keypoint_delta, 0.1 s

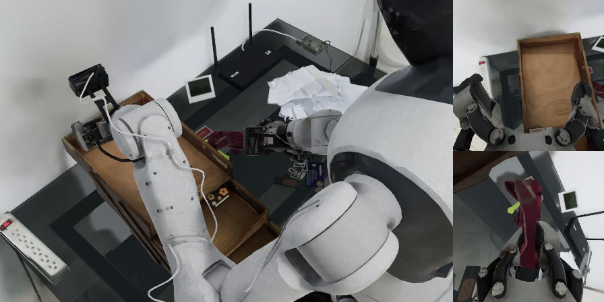R 61 1020 871, -74 54 39, -4 -62 78, 16. L -257 780 710, -50 60 62, 78 1 62, 120. Camera 1137, 0 78 63, 100 0 0

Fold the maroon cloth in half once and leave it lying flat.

R500488497498497500499503494
